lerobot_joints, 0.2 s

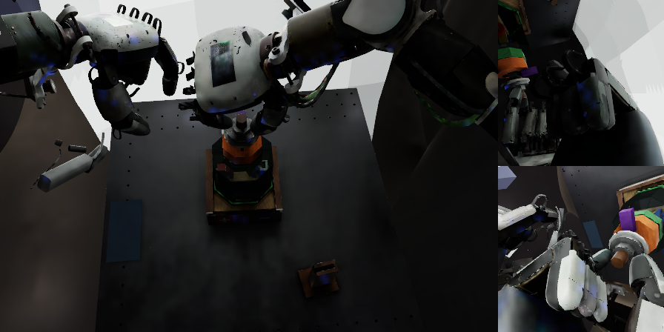R joints 8 -91 95 -133 54 43, 504 14 209, -37 10 -92, -26 -97 -1, 23, tips 40 95 66, 43 46 71, 23 74 2, 36 73 -13, 47 71 -29. L joints -7 -72 106 132 -46 -74, 554 131 210, -37 -56 -74, 87 -49 -7, 57, tips 33 -114 79, 31 -30 82, 25 -73 17, 41 -70 5, 56 -67 -8. Camera 160 47 690, 50 -6 -86, -13 -99 0
{"right_j1.pos": 8.4, "right_j2.pos": -91.0, "right_j3.pos": 95.1, "right_j4.pos": -133.3, "right_j5.pos": 53.7, "right_j6.pos": 43.4, "right_grip.pos": 24, "right_thumb_x.pos": 40.4, "right_thumb_y.pos": 94.7, "right_thumb_z.pos": 65.7, "right_index_x.pos": 42.5, "right_index_y.pos": 46.0, "right_index_z.pos": 70.9, "right_middle_x.pos": 22.8, "right_middle_y.pos": 74.2, "right_middle_z.pos": 1.9, "right_ring_x.pos": 35.9, "right_ring_y.pos": 73.0, "right_ring_z.pos": -12.9, "right_little_x.pos": 47.2, "right_little_y.pos": 70.9, "right_little_z.pos": -29.1, "left_j1.pos": -6.6, "left_j2.pos": -71.8, "left_j3.pos": 106.2, "left_j4.pos": 131.9, "left_j5.pos": -46.2, "left_j6.pos": -73.8, "left_grip.pos": 60, "left_thumb_x.pos": 33.0, "left_thumb_y.pos": -114.1, "left_thumb_z.pos": 79.1, "left_index_x.pos": 30.8, "left_index_y.pos": -30.0, "left_index_z.pos": 82.1, "left_middle_x.pos": 25.5, "left_middle_y.pos": -73.2, "left_middle_z.pos": 16.8, "left_ring_x.pos": 40.7, "left_ring_y.pos": -69.8, "left_ring_z.pos": 4.8, "left_little_x.pos": 56.3, "left_little_y.pos": -66.6, "left_little_z.pos": -7.7}

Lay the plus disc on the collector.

{"right_j1.pos": 11.2, "right_j2.pos": -91.6, "right_j3.pos": 96.4, "right_j4.pos": -134.1, "right_j5.pos": 56.3, "right_j6.pos": 45.2, "right_grip.pos": 38, "right_thumb_x.pos": 40.2, "right_thumb_y.pos": 97.1, "right_thumb_z.pos": 66.3, "right_index_x.pos": 42.5, "right_index_y.pos": 44.8, "right_index_z.pos": 71.4, "right_middle_x.pos": 22.7, "right_middle_y.pos": 74.2, "right_middle_z.pos": 1.9, "right_ring_x.pos": 35.9, "right_ring_y.pos": 73.0, "right_ring_z.pos": -12.9, "right_little_x.pos": 47.2, "right_little_y.pos": 70.9, "right_little_z.pos": -29.1, "left_j1.pos": -6.6, "left_j2.pos": -71.8, "left_j3.pos": 106.2, "left_j4.pos": 131.9, "left_j5.pos": -46.2, "left_j6.pos": -73.8, "left_grip.pos": 67, "left_thumb_x.pos": 33.0, "left_thumb_y.pos": -113.2, "left_thumb_z.pos": 79.1, "left_index_x.pos": 30.9, "left_index_y.pos": -30.2, "left_index_z.pos": 82.1, "left_middle_x.pos": 25.5, "left_middle_y.pos": -73.2, "left_middle_z.pos": 16.8, "left_ring_x.pos": 40.7, "left_ring_y.pos": -69.8, "left_ring_z.pos": 4.8, "left_little_x.pos": 56.3, "left_little_y.pos": -66.6, "left_little_z.pos": -7.7}
